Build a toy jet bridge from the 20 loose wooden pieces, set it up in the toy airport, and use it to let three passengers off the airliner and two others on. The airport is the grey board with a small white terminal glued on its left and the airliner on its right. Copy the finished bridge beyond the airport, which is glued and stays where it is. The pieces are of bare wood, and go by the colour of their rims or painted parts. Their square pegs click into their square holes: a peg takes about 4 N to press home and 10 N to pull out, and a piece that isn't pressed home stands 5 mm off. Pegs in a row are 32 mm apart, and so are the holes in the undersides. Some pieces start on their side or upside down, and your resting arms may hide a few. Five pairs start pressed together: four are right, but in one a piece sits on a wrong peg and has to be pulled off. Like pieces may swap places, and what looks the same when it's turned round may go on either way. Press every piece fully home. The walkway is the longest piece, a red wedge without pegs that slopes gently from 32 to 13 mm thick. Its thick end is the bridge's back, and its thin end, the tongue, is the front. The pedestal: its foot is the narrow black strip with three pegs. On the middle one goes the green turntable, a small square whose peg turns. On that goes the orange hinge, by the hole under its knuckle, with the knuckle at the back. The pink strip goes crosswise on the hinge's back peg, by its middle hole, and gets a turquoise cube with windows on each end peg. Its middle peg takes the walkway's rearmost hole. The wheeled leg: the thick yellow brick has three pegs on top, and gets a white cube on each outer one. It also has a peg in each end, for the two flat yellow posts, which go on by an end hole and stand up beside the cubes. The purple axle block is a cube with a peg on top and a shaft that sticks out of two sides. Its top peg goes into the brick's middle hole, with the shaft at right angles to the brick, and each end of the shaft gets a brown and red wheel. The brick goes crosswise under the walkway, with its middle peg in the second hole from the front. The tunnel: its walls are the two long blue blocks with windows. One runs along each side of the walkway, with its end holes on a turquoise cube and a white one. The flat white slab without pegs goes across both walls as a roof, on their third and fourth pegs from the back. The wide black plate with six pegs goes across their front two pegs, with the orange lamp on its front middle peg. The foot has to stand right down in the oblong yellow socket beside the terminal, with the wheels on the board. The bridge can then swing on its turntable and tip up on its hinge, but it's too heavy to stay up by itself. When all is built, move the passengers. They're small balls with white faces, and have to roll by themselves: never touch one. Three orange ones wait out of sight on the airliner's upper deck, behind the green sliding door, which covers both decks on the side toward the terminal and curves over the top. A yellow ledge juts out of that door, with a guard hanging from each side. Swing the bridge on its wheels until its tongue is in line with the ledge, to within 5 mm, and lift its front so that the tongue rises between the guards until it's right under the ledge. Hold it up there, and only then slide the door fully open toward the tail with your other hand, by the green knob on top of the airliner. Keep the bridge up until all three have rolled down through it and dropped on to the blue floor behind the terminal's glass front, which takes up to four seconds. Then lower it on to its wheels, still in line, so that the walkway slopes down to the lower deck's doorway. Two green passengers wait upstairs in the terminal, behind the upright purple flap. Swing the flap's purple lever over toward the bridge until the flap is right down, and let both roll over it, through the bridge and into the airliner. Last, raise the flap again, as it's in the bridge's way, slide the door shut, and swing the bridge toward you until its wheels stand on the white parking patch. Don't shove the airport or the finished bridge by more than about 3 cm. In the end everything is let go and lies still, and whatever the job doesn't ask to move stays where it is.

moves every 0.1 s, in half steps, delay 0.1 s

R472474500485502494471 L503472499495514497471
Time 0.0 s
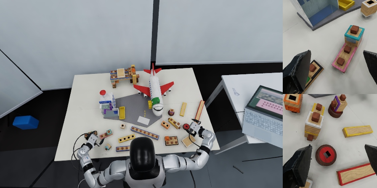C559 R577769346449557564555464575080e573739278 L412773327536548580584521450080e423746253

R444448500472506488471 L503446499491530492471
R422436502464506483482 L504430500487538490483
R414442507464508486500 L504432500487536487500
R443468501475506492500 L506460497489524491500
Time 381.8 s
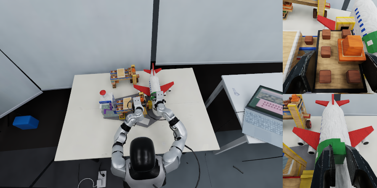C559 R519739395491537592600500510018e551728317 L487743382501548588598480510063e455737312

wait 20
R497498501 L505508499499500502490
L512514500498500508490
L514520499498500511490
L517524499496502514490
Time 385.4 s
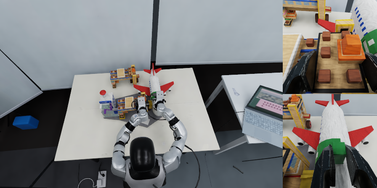C559 R519739395491537592600500510018e551728317 L490744384493544589599493512063e460735313

L511550486486504508490
L511548486484506507490
L511546486485506505490
L509548485485506505490
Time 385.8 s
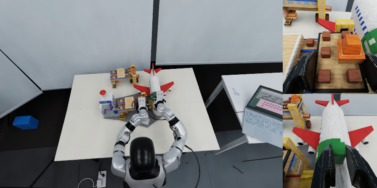C559 R519739395491537592600500510018e551728317 L490745384492544589599494512063e461735313

L509546485485506505490
L508542486486504504490
L506532490489504503490
L501518494495500501490
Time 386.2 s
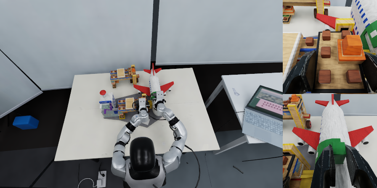C559 R519739395491537592600500510018e551728317 L491749383493548588599497510063e461736313

L502512497
L501508498
L500506500
L498506499
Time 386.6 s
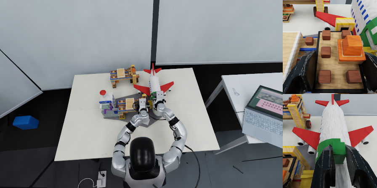C559 R519739395491537592600500510018e551728317 L492750383492548587599498510063e461736313

L498504499
L501504498
L500504500
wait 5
L502502501503500499490
hold
hold
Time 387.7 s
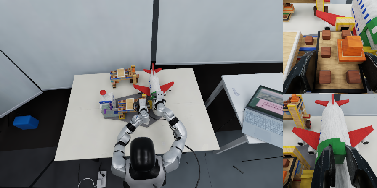C559 R519739395491537592600500510018e551728317 L492750383492548587599497511063e461736313

hold
hold
L500502500500502500517
L500502500500502500517
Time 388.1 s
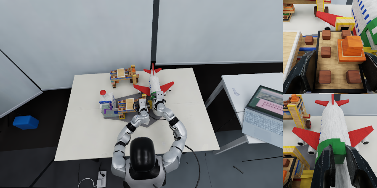C559 R519739395491537592600500510018e551728317 L492750383492548587599496511065e461737313

L498498499501500503513
L491500499499498506500
L490500501499498506500
L490500501
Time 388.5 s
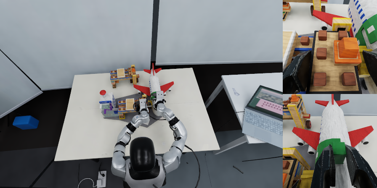C559 R519739395491537592600500509018e551728317 L493750383495548587599495509078e461737313

L495498501
L502478489
L504458477
L496434460504502493500
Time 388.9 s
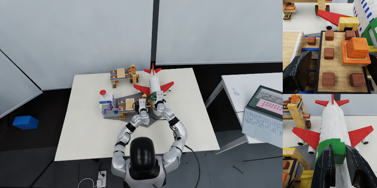C559 R519739395491537592600500509018e551728317 L490750382491549587599498512078e460737313

L485420451507502488500
L456434457514500480500
L433452467516496477500
L422466475519494476500
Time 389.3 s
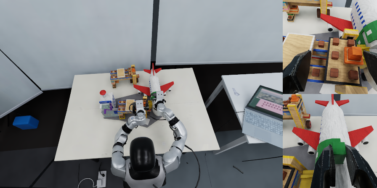C559 R519739395491537592600500509018e551728317 L487741375497548588599490509080e455739311

L407472480518488478460
L388470485519480479460
L434474477521500473468
L440476476520502470487
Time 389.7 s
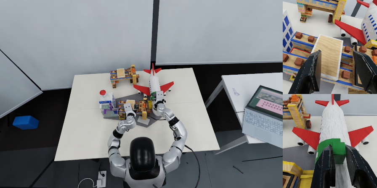C559 R519739395491537592600500509018e551728317 L470739371494541591596479516044e443745304

L433480476520500470500
L434480477521500473500
L433482479521500473500
L431482480521500473500
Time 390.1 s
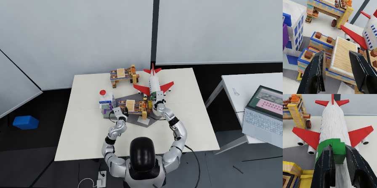C559 R519739395491537592600500509018e551728317 L457740367498535594592463516036e434749294

L431484480521500473500
L429486479522498474500e486520438
L426490479522498474500e492520439
L424492478521496476500
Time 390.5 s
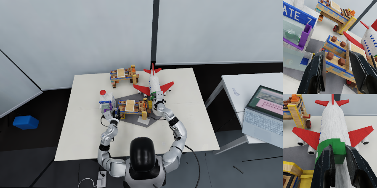C559 R519739395491537592600500509018e551728317 L444741363501527596585448514036e429752283

L425498481520496477500
L430500484517496480500
L438500487516496481500
L452500488514498485500
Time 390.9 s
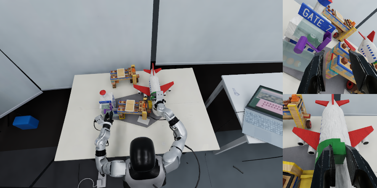C559 R519739395491537592600500510018e551728317 L432743360502519598577437511036e429755274

L462498489512498488500
L473502495510498492500
L479506499506500494500
L483508501506500494500
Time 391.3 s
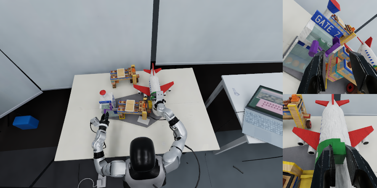C559 R519739395491537592600500510018e551728317 L425744358501514599572431509036e428755271

L485510502505500496500
L486508504505498496500
L487508502505498496500
L490508501505500496500
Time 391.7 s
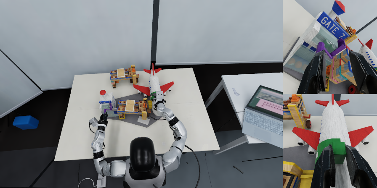C559 R519739395491537592600500510018e551728317 L423746359501513599570430508036e429755271

L495502501
hold
hold
L503496499
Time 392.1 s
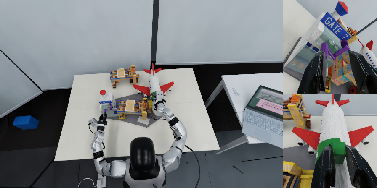C559 R519739395491537592600500510018e551728317 L421747359500512599570429508036e429755271

L503496499
hold
hold
hold
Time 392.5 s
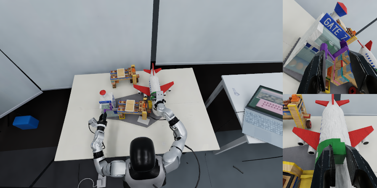C559 R519739395491537592600500510018e551728317 L421747359501511599569428507036e429755271

L535470495496504511500
L567440493489508522500
L591440496486512527500
L593458499486514527500
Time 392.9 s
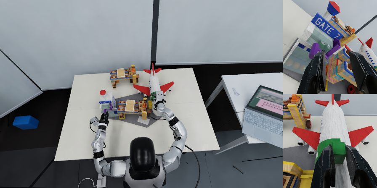C559 R519739395491537592600500510018e551728317 L427741359501514599575434508036e428754272

L585484502486512524500
L583488505486512527500
L585494506485510529500
L578496506486510527500
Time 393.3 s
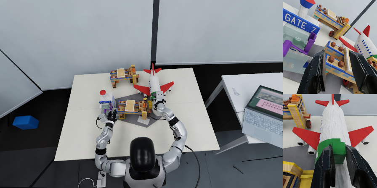C559 R519739395491537592600500510018e551728317 L442736360505521598584447507036e427752279

L579500505485510526540
L580500506484510528540
L579500505485510526531e530484567
L579504505484510528512e537482566
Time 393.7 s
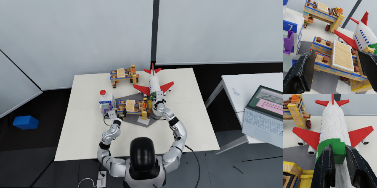C559 R519739395491537592600500510018e551728317 L456733361507528596592461504071e430748290

L579504507482510527500
L571502510484508528500
L574506509482508527500
L574504509483508529500
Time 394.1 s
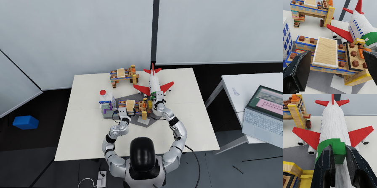C559 R519739395491537592600500510018e551728317 L470731362509535593597476500078e437743301

L574502509484508528500
L569512513486506524500
L561520518488504521500
L552520519492502518500
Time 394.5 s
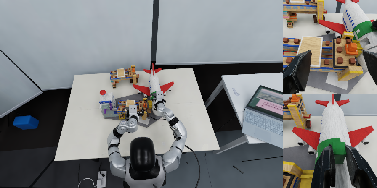C559 R519739395491537592600500510018e551728317 L484731363509544589599489495078e445738309

L536512517494500515500
L520516517497498510500
L509518519499498506500
L505516519
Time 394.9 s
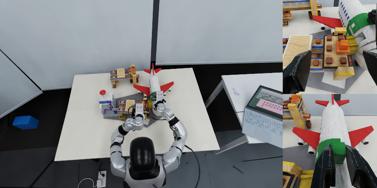C559 R519739395491537592600500510018e551728317 L490735365507548587600496494078e451736312

L502514515
L504512514
L502510513
L504508514
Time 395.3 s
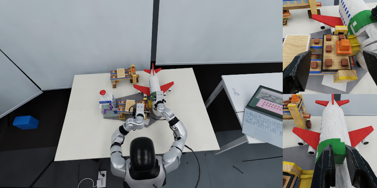C559 R519739395491537592600500510018e551728317 L491738368507548587600497494078e451737312

L502510513
L501504510
L501500505
L502496504
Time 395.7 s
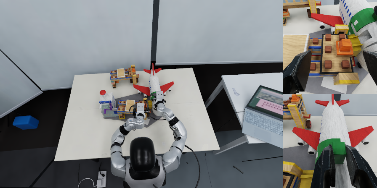C559 R519739395491537592600500510018e551728317 L491740369507548587600497494078e451737311

L501496503
L500496504
L501494503
L498494503
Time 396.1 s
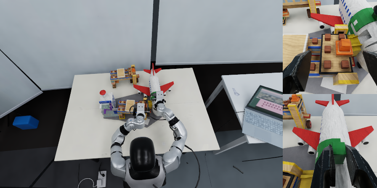C559 R519739395491537592600500510018e551728317 L491741369506549587600497494078e452737311

L501494503
L499496502
L500496500
hold
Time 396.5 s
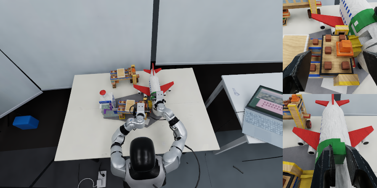C559 R519739395491537592600500510018e551728317 L491740369506548587600497495078e452737312

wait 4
L503518511
L505538524
L502552532
L498554531
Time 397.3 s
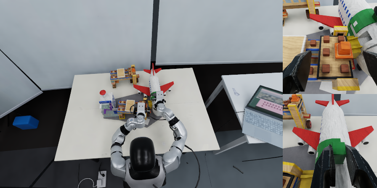C559 R519739395491537592600500510018e551728317 L492743371507548588600496494079e452738311

L498536520
L496526514
L498524511
L498520508
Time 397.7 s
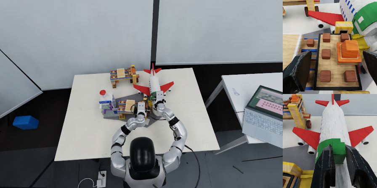C559 R519739395491537592600500510018e551728317 L492748375507548588600496494079e453739311

L498514503
L497508501
L500508500
L498508499501500503471
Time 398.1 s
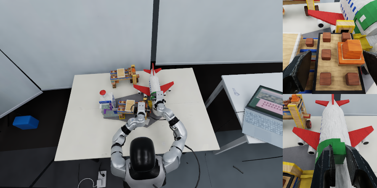C559 R519739395491537592600500510018e551728317 L492749376507548588600497494079e453739311

L497508501501500503471
L497504501499500502482
L497504501500500500488
L498504499500500500488
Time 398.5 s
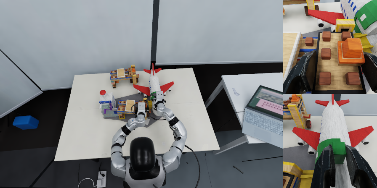C559 R519739395491537592600500510018e551728317 L492750376506547588600497495063e453740311

L497502501500500500488
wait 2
L499502506500496500490
L499504513499490502490
L498504520499486502490
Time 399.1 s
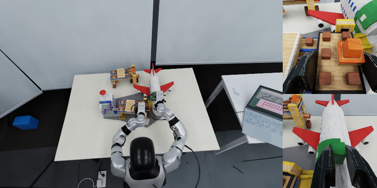C559 R519739395491537592600500510018e551728317 L492750376505547588600497496063e453740311

L497504521499486502490
L497504512500492500490
L497504512500492500490
L497502512500490500490
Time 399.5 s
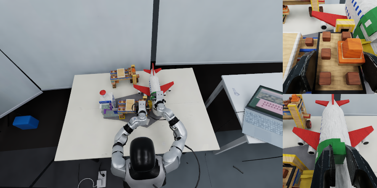C559 R519739395491537592600500510018e551728317 L492750379500547588600497502063e456738312

L497504512497490501490
L497504512497490501490
L496504514497490501490
L497504512500490500490
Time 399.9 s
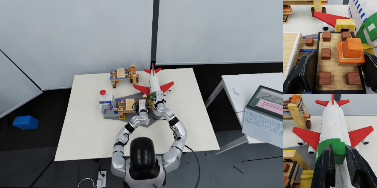C559 R519739395491537592600500510018e551728317 L492750381495547588600497507063e459737312

L499504506
hold
hold
hold
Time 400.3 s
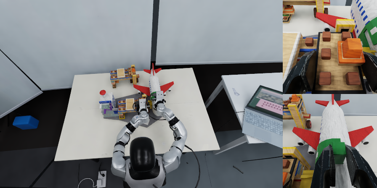C559 R519739395491537592600500510018e551728317 L492750383492547588599497510063e460736313

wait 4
L500500500
L502496501501500498490
L502496501501500498517
L502496501501500498517
L500496500502500501513
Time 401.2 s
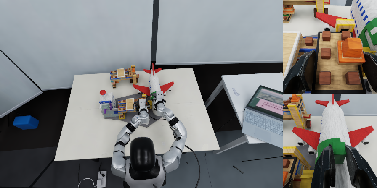C559 R519739395491537592600500510018e551728317 L492750383492547588599497511072e460736313

L503494499
L503494499
L503492499
L503492499
L503484499
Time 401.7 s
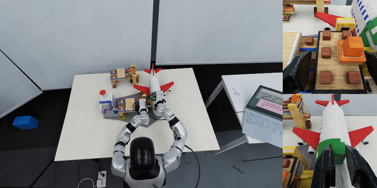C559 R519739395491537592600500510018e551728317 L492750383492547588599497511078e460736313

L502476501
L502458492
L502444485
L501430459499500497500
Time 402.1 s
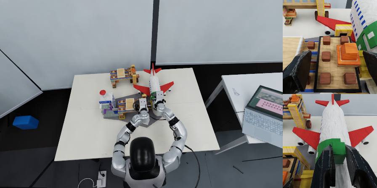C559 R519739395491537592600500510018e551728317 L492745382491545589599498511078e460735313

L497426438499500495500
L471446443504500489500
L443470459508500482500
L420486474511498478500
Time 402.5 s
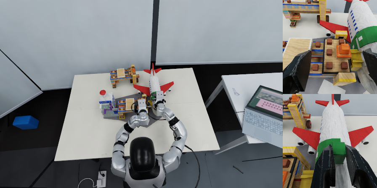C559 R519739395491537592600500510018e551728317 L489735374492545589599494512078e457735313

L453486481508502482500
L454488484510500483460
L445492484509500480460
L423494480513498475469
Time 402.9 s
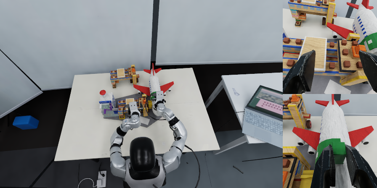C559 R519739395491537592600500510018e551728317 L478734371495541591598484513057e448740309

L450490487511500481488
L451492485511498481500
L442498484512498479500
L419504480514496473500
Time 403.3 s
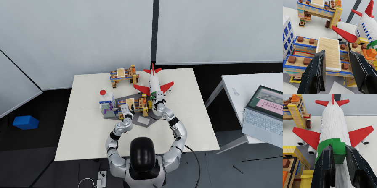C559 R519739395491537592600500510018e551728317 L467734368497536593595472513036e440745302

L448496486512498479500
L448492486512498479500
L439498485513498478500
L419506480514496476500e475528432
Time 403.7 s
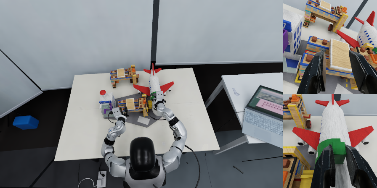C559 R519739395491537592600500510018e551728317 L456736365499530595591460513036e434749294

L445496486513498482500e490520457
L443494487513496482500
L435502485512496479500
L415510478514496476500
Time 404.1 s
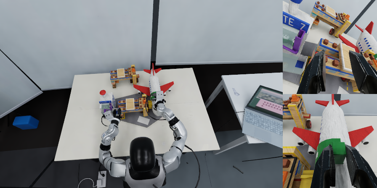C559 R519739395491537592600500510018e551728317 L446737363502524597585448511036e431753285

L436500486510496483500
L438504487510496483500
L439510485510496483500
L431520483508496482500
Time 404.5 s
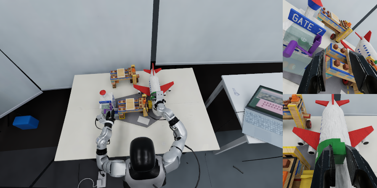C559 R519739395491537592600500510018e551728317 L435738360502517598578439509036e429754277

L441512486509496485500
L454516491506496490500
L463520496504496493500
L472524500501498494500
